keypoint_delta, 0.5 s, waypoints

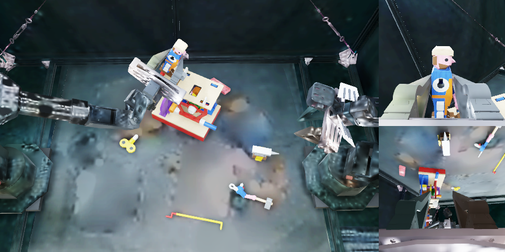R 278 739 375, -63 75 21, -31 1 -95, 36. L -33 693 550, 46 2 89, 84 32 -44, 31. Camera 961, 1 89 45, 100 -1 0

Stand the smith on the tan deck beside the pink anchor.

R500500500498500496501500504 L501509500474489514525509487
